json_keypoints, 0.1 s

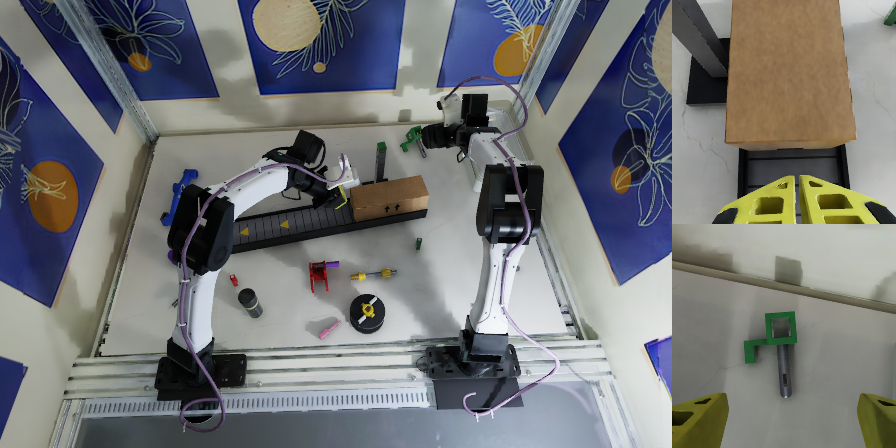R 597 -308 136, 75 22 -63, 27 -96 -2, 65. L 405 -32 101, 12 -63 -77, -99 -17 -1, 0. Camera -196 -23 941, 53 1 -85, -3 -100 -3
{"right": {"points": [507.6, -334.0, 211.9, 585.7, -266.8, 137.1, 608.5, -349.0, 135.7]}, "left": {"points": [390.6, 44.0, 193.4, 395.0, -33.5, 101.3, 414.7, -30.0, 101.5]}}

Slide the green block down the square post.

{"right": {"points": [529.7, -325.3, 185.2, 605.5, -252.0, 113.8, 634.1, -332.6, 112.6]}, "left": {"points": [391.5, 43.5, 188.9, 395.0, -33.3, 96.1, 414.7, -29.8, 96.2]}}
